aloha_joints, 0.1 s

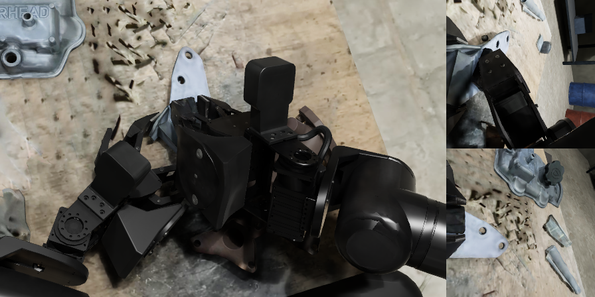R joints -18 -17 74 -89 -67 6 -39, 376 119 63, 62 46 -63, 31 -89 -35, 32. L joints 25 22 -13 -88 5 -8 -25, 348 137 26, 68 -62 -39, -67 -74 -1, 66. Camera 151 180 851, 21 -13 -97, -3 -99 12
[0.433, 0.388, -0.227, -1.541, 0.081, -0.148, -0.438, 0.63, -0.317, -0.295, 1.285, -1.551, -1.169, 0.097, -0.680, 0.31]

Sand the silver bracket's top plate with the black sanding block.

[0.433, 0.388, -0.227, -1.541, 0.082, -0.147, -0.437, 0.24, -0.326, -0.284, 1.301, -1.546, -1.151, 0.115, -0.703, 0.00]
